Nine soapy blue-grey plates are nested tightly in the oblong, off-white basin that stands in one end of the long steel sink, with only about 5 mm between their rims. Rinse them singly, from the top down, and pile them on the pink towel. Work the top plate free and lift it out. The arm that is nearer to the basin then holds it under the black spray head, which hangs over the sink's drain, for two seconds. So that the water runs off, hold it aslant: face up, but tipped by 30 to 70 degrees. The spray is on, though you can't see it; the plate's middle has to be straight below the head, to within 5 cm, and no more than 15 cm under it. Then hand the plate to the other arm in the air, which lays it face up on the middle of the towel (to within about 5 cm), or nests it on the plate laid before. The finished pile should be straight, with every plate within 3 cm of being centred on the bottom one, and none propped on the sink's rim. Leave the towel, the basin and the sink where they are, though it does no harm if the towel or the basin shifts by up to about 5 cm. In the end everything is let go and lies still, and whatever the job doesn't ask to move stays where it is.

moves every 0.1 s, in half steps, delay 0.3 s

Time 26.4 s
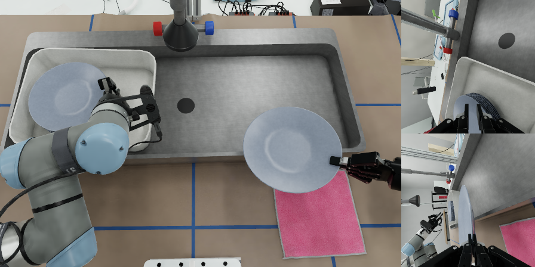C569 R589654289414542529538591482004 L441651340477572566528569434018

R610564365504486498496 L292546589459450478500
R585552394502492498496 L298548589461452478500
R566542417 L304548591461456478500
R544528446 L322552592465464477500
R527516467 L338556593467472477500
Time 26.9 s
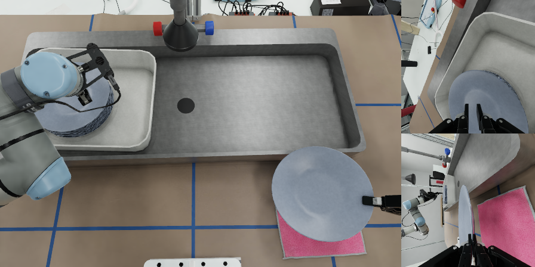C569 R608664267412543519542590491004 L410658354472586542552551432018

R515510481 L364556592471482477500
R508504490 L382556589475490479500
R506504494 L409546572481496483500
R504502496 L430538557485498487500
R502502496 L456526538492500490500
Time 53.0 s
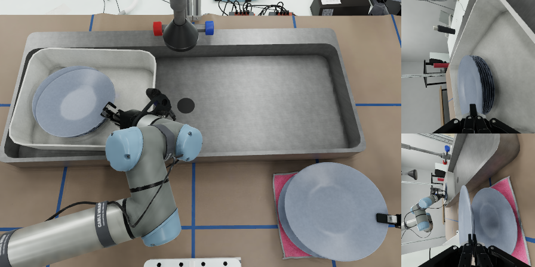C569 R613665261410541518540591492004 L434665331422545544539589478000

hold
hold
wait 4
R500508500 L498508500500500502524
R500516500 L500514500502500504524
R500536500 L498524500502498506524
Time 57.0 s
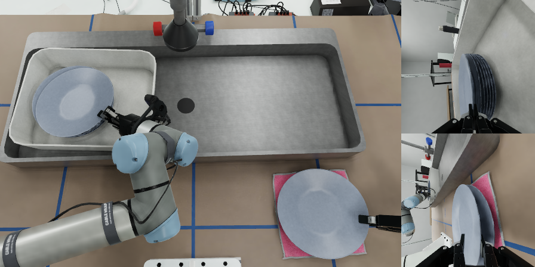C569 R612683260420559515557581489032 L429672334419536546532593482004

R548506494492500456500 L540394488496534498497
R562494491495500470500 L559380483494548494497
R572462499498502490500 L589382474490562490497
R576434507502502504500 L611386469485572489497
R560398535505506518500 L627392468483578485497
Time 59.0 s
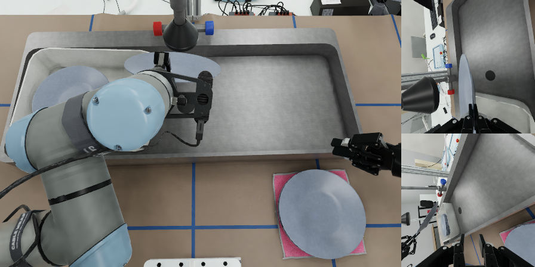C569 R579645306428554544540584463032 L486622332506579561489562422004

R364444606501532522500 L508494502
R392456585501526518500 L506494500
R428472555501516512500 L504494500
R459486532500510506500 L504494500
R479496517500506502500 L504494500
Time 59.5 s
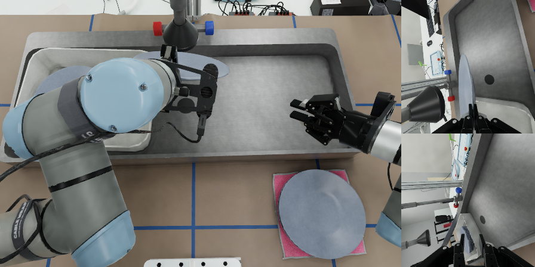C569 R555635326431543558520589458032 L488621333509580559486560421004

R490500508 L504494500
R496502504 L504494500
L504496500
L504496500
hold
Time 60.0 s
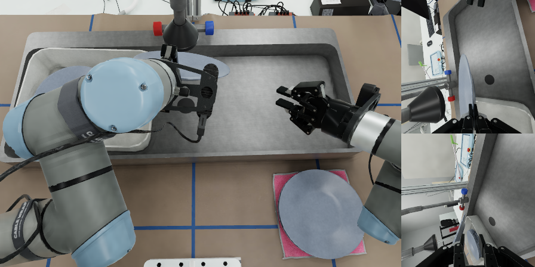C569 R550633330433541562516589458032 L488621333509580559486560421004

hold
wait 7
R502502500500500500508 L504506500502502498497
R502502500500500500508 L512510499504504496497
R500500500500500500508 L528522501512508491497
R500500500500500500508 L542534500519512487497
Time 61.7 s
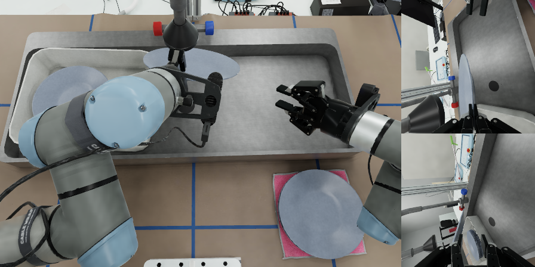C569 R550633330433541562516589458040 L495624333519573566486568428004

R496504504 L582560496539524474497
R485508517 L562548495531520481497
R473514527 L548540496523516485497
R462518540 L528528497516510491497
R454520548 L516518497510506496497
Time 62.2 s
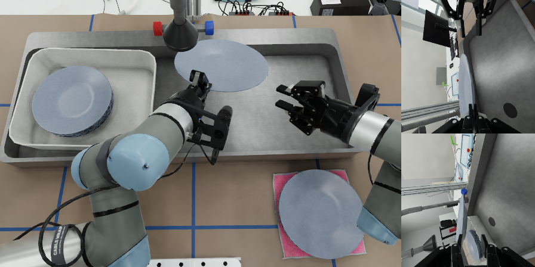C569 R549633330433541562516589458040 L509633334538553576489584447004

R458516548 L508510498506502498497
R466514544 L504506498
R477508531 L502504498
R487504523 L502502498
R495500514
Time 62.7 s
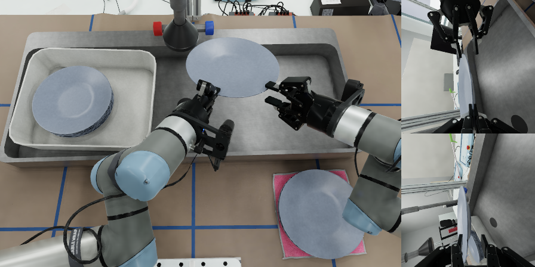C569 R543636335433542561516589457040 L512636333543546578490588454004

R498498510
R502498508
R502498508
R504498506
R504496506
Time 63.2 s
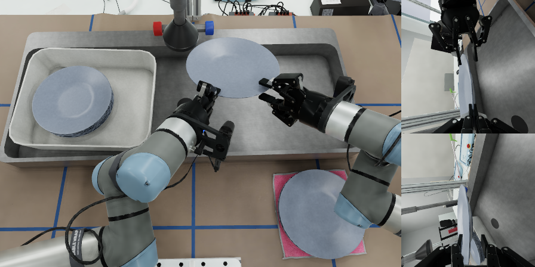C569 R541637337433542561516589457040 L513636333543546578490588454004

R504496506
R504496506
R504496506
R504496506
R504496506
R502498504
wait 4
R498500500500500500460
R498500500500500500460
R498500500500500500460
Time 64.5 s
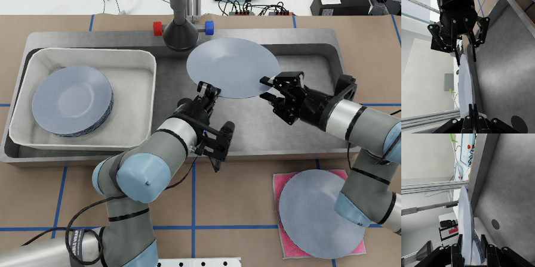C569 R541637338433541562516589457040 L513636333543546578490588454004

hold
R500502500500500500468
R500502500500500500483
hold
hold
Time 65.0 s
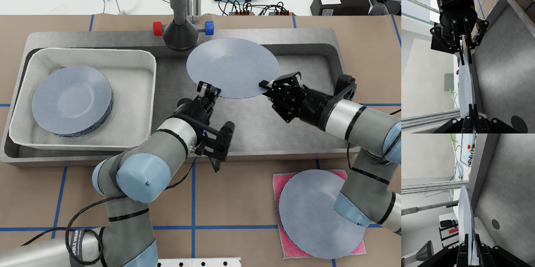C569 R541637338433541562516589458004 L513636333543546578490588454004

L500500498500500500514
L500500498500500500514
L491492484500500500514
L485484473500500500514
R511502487500496500496 L456486458496494502506
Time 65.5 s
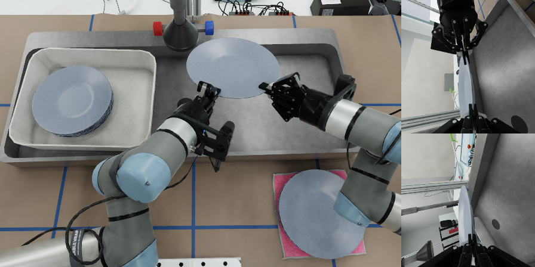C569 R541637338433541562516589458004 L512636333543546578490588454004

R521506475502494500496 L430488447494486504500
R550516444504484500496 L388508459490468508500
R576524417506476498496 L353526472486454511500
R603534385508468498496 L321546492483438515500
R624542362510460498496 L302560507481430517500
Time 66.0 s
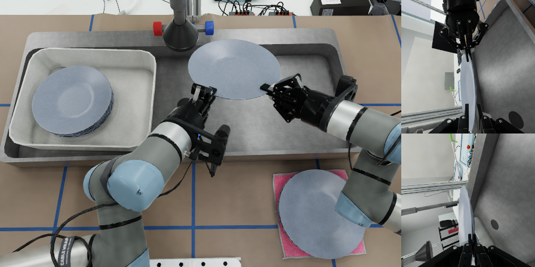C569 R544638337433541561517589458004 L507633329540547579491588452018

R638546348512456497496 L289570517479424519500
R647550341514454495496 L283574521479420519500
R651552337514454495496 L279572536475422515500
R653552335514454495496 L280570544472426509500
R655552335514454495496 L280568558468434501500
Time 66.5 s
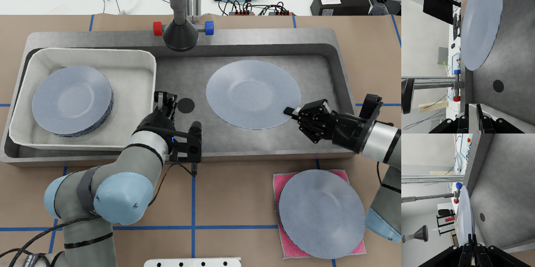C569 R561644319423540550525591466004 L479641329508557582503582443018

R655552333514454495496 L283564567466440493500
R655552333512454495496 L287562577463444488500
R655552335512454495496 L289560581461446484500
R649552337510460498496 L289562585459448482500
R641552340510466498496 L292560587459448480500
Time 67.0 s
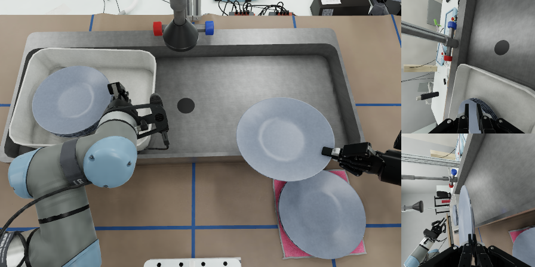C569 R584652295414539533534592480004 L447650338480569570523572435018

R626550350506476498496 L292560587459450478500
R612548361504484500496 L294560587461450478500
R587538390502492500496 L298560589461452478500
R566530413 L304560589463456478500
R544518444 L320560592465464477500
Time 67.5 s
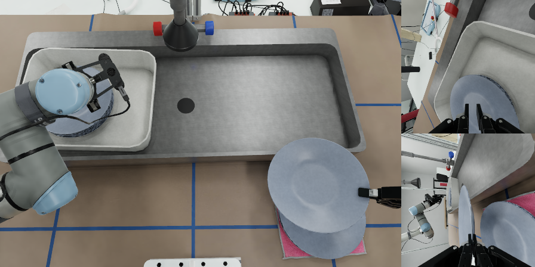C569 R605660271410539520538592491004 L416659351472584547548555431018

R525510465 L336562593467472477500
R513504481 L360560590471482479500
R506502490 L382560589475490479500
R504500494 L407550572481494483500
R502500496 L430540557485498487500
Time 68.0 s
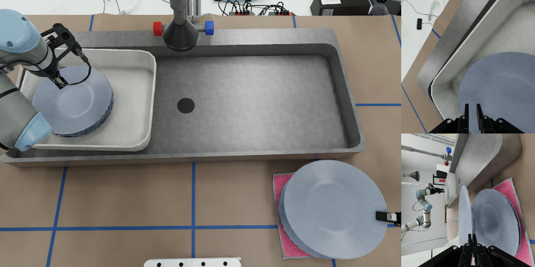C569 R613664261410539519538592492004 L389668365475593525566536434018

L454526538490498490500
L473516521494500494500
L484510511
L492506504
L496504502
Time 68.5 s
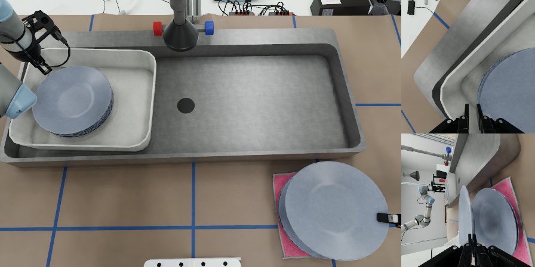C569 R614664261410539519538592492004 L378674375482597517570525433018

L498504500
hold
hold
hold
hold
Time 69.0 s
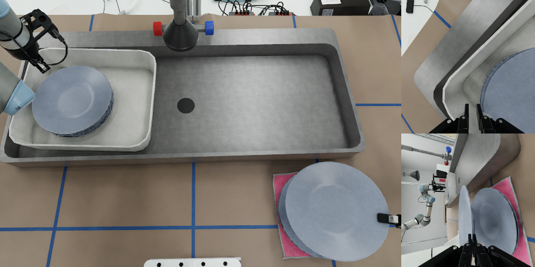C569 R614664261410539518538592492004 L377675376483597517570524433018

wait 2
L498506502500500500482
L494514504500500500482
L494526506500500500482
L492538506
L498536502500500500493
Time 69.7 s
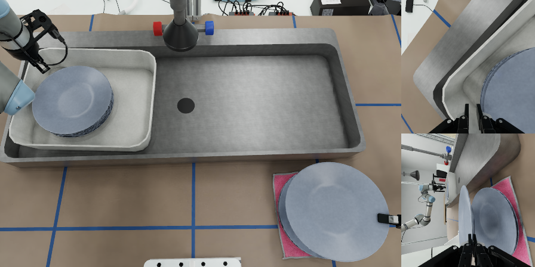C569 R614664261410539518538592492004 L377675376483597516570524433018

L504530496
L513520487
L521514481
L527512475
L529512471
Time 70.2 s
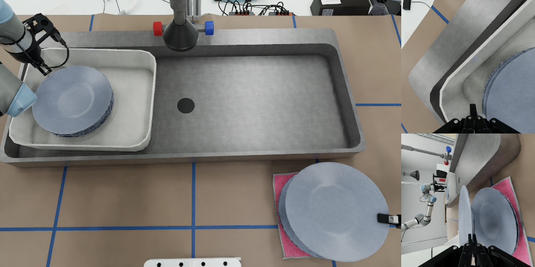C569 R613664261410539518538592492004 L376680376483597516570524433000

L531512467
L532512465
L530512465
L529512467
L523504473
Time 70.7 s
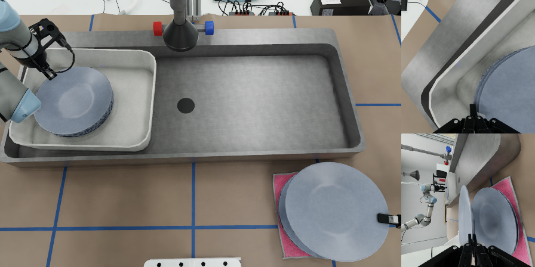C569 R613664261410539518538592492004 L380681373483597517570524433000

L517496479
L523476475502500502500
L529460469502500504500
L552444448508498510500
L571432431513498515500
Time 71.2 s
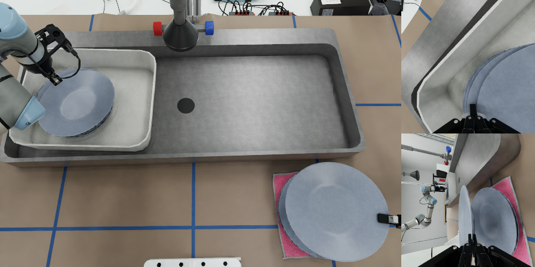C569 R613664261410539518538592492004 L384681369483597517570524433000

L596440414523492529500
L614450403532488541500
L630462396538484552500
L640470394545480560500
L650474393549480564500
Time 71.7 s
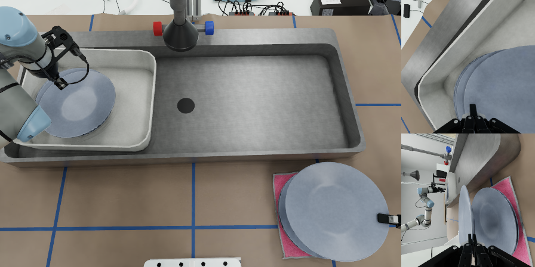C569 R613664261410539518538592492004 L394673360474594523569534436000

L653476391551478566500
L655478391551480566500
L657478391551480566500
L638480404545482558500
L621482417538486550500
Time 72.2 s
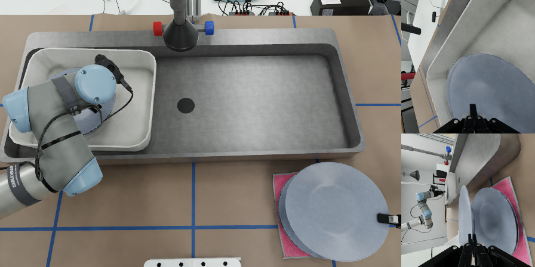C569 R613664261410539518538592492004 L415670344443573537559568456000

L586486442528492535500
L554490464517496523500
L531494479509498514500
L516496489504500506500
L508498494
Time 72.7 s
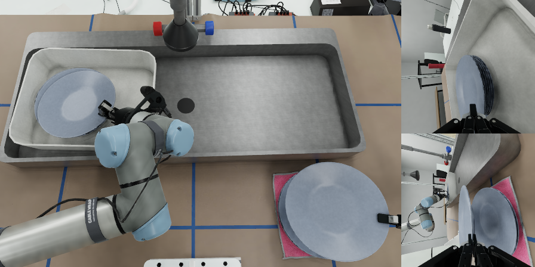C569 R613664261410539518538592492004 L433668332423547544541588476000

L504500498
hold
hold
hold
R500508500 L502506498502500502524
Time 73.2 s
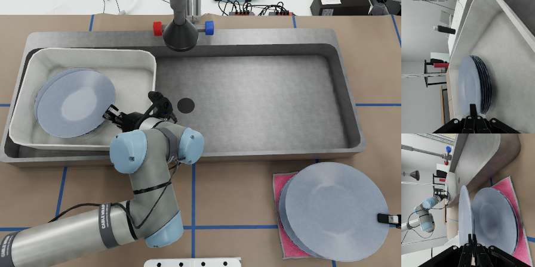C569 R614664261410539518538592492004 L435667331422544544538590478000

R500516500 L502512498502500504524
R500536500 L500522500502500506524
R498554498 L496530500504500508524
R498568496 L488530505504500508512
R496578496 L480528511504500508500
R496572496 L473524515504500508500
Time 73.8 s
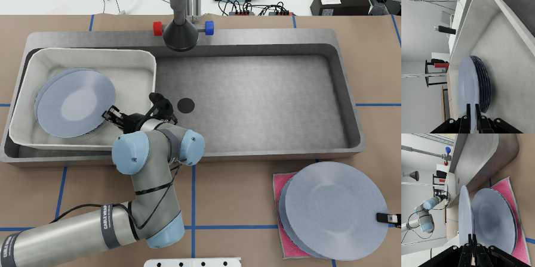C569 R614666261410539519538592492004 L435669331421542545537591479024

R496564496 L467520517504500508500
R496548496 L467516517504500508500
R498536494 L469512515504500508500
R498522494 L476506511504500506500
R498514494 L482504509
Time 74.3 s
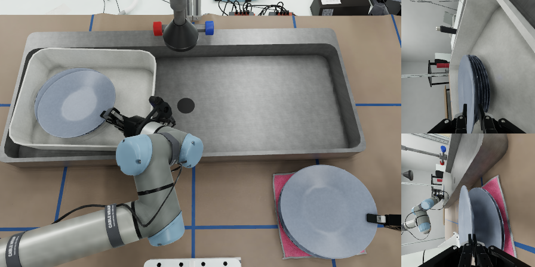C569 R614676261410539519538592492004 L432673333420538546533592481024

R498508496 L488502505
R498504496 L492500504
R498504496 L494500502
R498502496 L494500502
R498502496 L494500502
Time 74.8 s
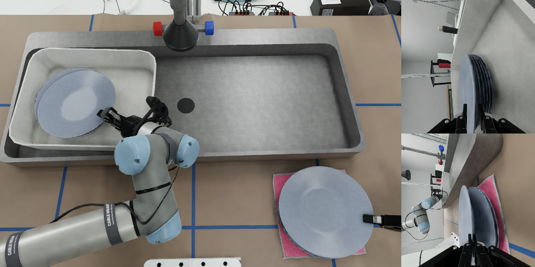C569 R614679261410539519538592492004 L430674334419536547531593482024

R498502496 L494500502
R498502496 L494500502
R498502496 L496500500
R498502496
R498500496
R498500496
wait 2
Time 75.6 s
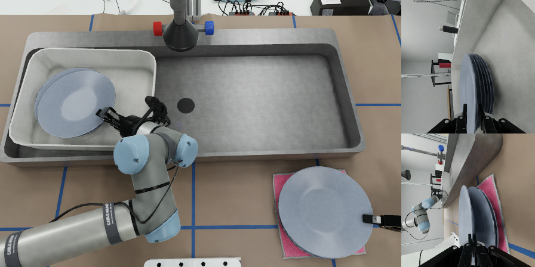C569 R614679261410539519538592492004 L429674334419535546531593482024

R500500500500500498528 L502500500498500500476
R500500500500500496528 L502500500498500500476
R500504500497500484528 L502500500498500500476
R502508500495500472528
R504514502490500454521 L502498500500500498488
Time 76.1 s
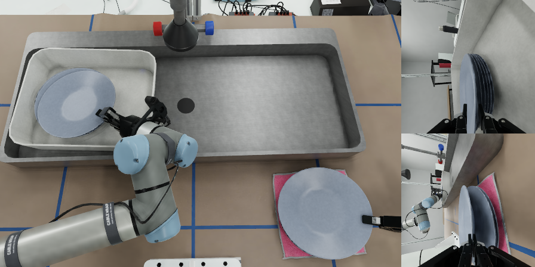C569 R613679260410539518538592492004 L429674334419535546531594482024

R506518504487500438506
R508520506487500429500 L502486502
R510522504485502423500 L502474500
R520520503487502429500 L508444498500508500497
R528516501487502436500 L514418495500516500497
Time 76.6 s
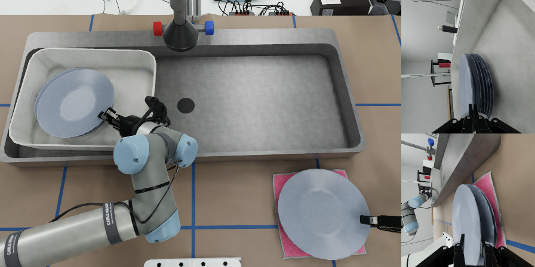C569 R612681260419557515556582489032 L429674334419536546531593482004

R546504496490502454500 L538394490498532498497
R560494493495502468500 L559378483494548494497
R570466499497502486500 L589378474490562490497
R578442507502502502500 L609378469485572489497
R562408535505506516500 L627384466483578485497
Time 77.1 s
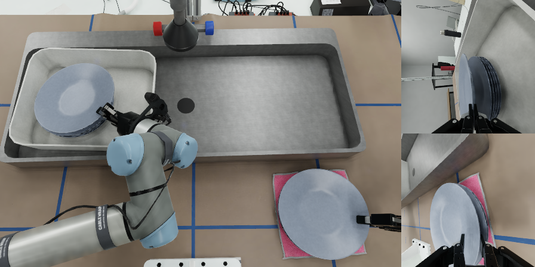C569 R615684259442581511579559484032 L432663334423537553530593479004

R545382562507510528500 L635388466481580485497
R498374594507516534500 L639392476475580485497
R459374618508524536500 L639396484471580485497
R408386634508530536500 L640400498465578487497
R370398644505536534500 L638404508460576490497
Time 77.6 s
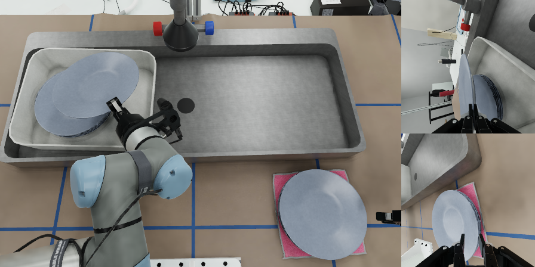C569 R624672264438577513575564483032 L450646329451548573525588459004

R346408649503540532500 L637406516458576490497
R332416649503542530500 L637406522456574490497
R324418650503544528500 L635410522456572490497
R322420650503544528500 L629414520458568492497
R320420650503544528500 L607428517466556493497
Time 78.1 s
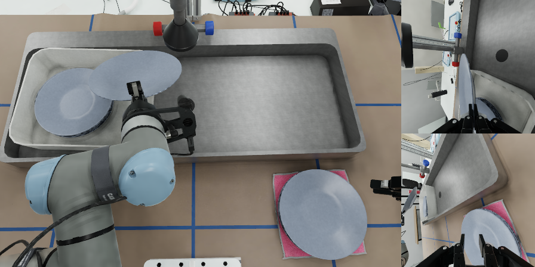C569 R606657284428565527559576473032 L470633330484566574509575435004

R318422648501544528500 L585442512474544495497
R318422646501542530500 L556460510484530497497
R318424646501542530500 L534474505490518496497
R326426638501540528500 L518484503496510498497
R334430631501540526500 L510492502
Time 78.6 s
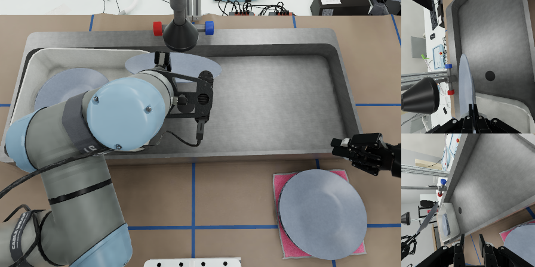C569 R579645306428553544540584463032 L486622332507579561489561422004

R365442608501532522500 L506494502
R394454585501526516500 L504496502
R430470557501518512500 L504496502
R459484534500512506500 L502496500
R481494519500506502500
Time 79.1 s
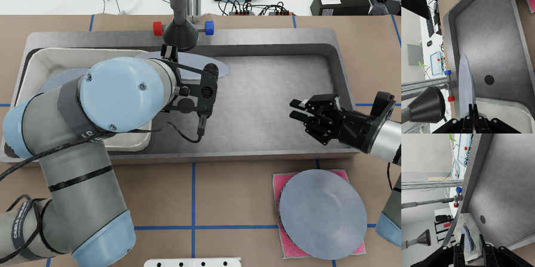C569 R555634325431543558520589458032 L488621333509580559486560421004

R492500510
R498502506
R500502504
R502502504
R502502504
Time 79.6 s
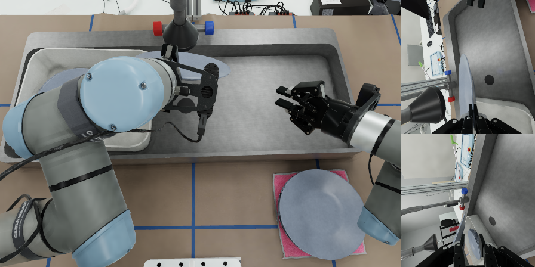C569 R549632329433541561516589458032 L488620333509580559486560421004

R502502502
R502502502
R502502502
R502502502
R502502502
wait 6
R500498500500500502508 L508506500502502498497
R500498500500500502508 L514510501506504496497
R500498500500500500508 L530522501514508491497
R500498500500500500508 L542532502519512487497
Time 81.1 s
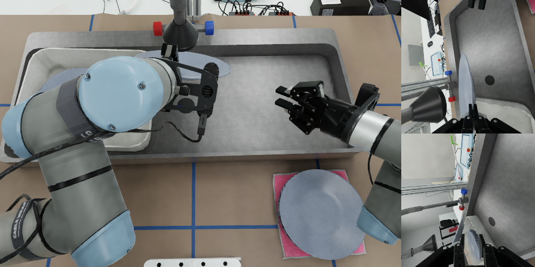C569 R549633330433542561516589457032 L488620333510580559487560421004

L560546501529518481497
L576556503535522476497
L588564502541526474497
L594568500545528472497
R498498502 L588564498543526472497
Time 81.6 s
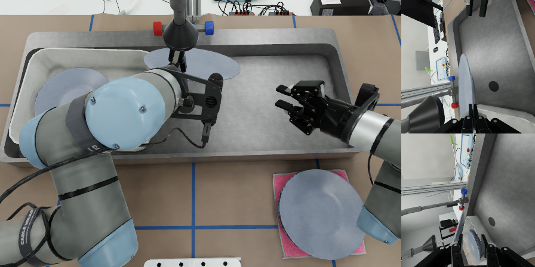C569 R550633330433542562516589457040 L495624333519573566486569428004

R496500504 L580560499541524474497
R485506517 L562548497531520479497
R473510529 L546538498525516485497
R464518542 L528526499516510489497
R454522550 L514518499510506496497
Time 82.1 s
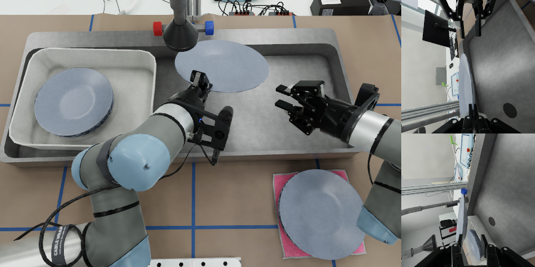C569 R549633330433541561516589457040 L509633333538553576488584447004

R458520546 L506510500
R464518540 L502506500
R475512529
R487508519
R494504510
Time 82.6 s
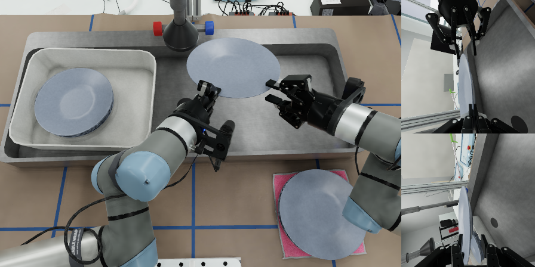C569 R543635336433541561516589457040 L513636333544546577490588453004

R498502506
R500502504
hold
hold
hold
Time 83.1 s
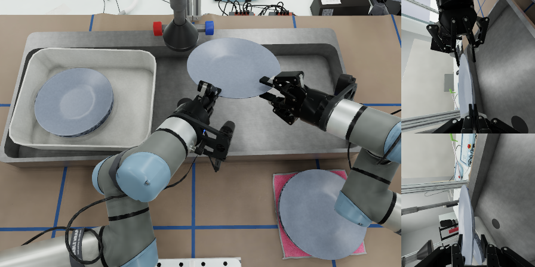C569 R541636338433542561516589457040 L513636333544546577490588454004

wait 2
R500500502500500500460
R500500502500500500460
R500500500500500500460
hold
R500500500500500500469
R500500500500500500483
hold
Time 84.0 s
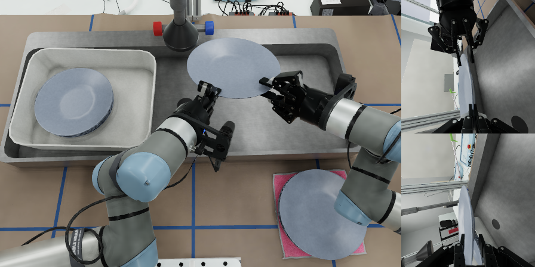C569 R541636338433542561516589457017 L513636333544546577490588454004

hold
L500500498500500500514
L498500498500500500514
L491492484500500500514
L483484473500500500514
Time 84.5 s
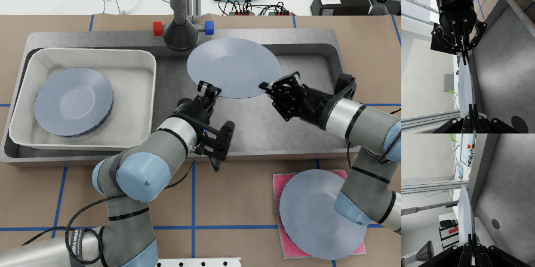C569 R541636338433542561516589457004 L513636333544546577490588454004

R511502487500498500496 L454484460498492502506
R521506477502494500496 L430482451496484502500
R552516446504484500496 L386502463490468506500
R576522417508476500496 L353520476486452511500
R603534385510468500496 L322542494483438515500
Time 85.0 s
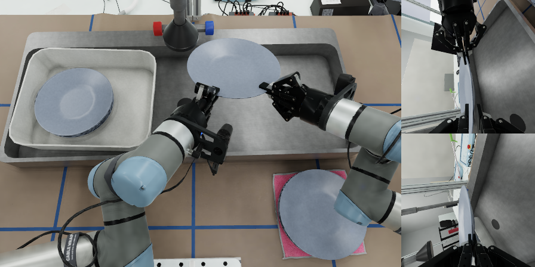C569 R542637338433542561516589457004 L509634330542546578490588453018

R624542362512462497496 L302556509481428517500
R637550346512458497496 L289564517481422519500
R647552339512456495496 L281568524479420519500
R651554335514454495496 L279566538477422513500
R653554333514454495496 L278566548474426509500
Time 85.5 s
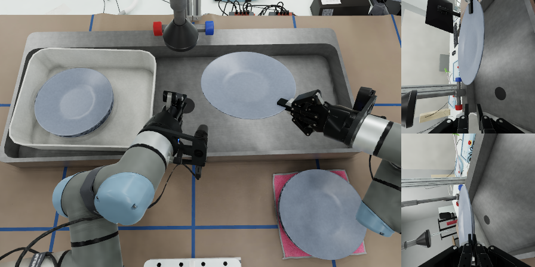C569 R556641324425539553522591464004 L486639328516555582500583444018

R655554331514454497496 L282564559468434499500
R655552331514454497496 L285562571466440491500
R655552331512454497496 L287560579463444486500
R655552331512454497496 L289560585461446482500
R649552335510460498496 L292560589461448482500
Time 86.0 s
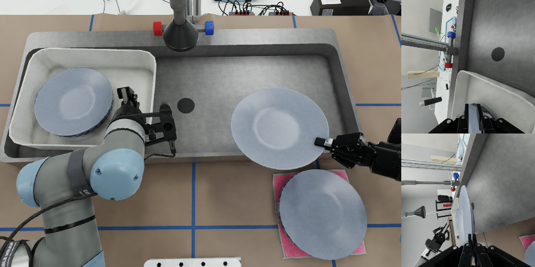C569 R579649300415538537531592477004 L453650335483566573519575436018

R641554338510466498496 L294560589461450480500
R626552348506476498496 L296558591461450478500
R612550359504484498496 L296558591461450478500
R587540388502490500496 L300558591461452478500
R566530411 L306558593463456478500
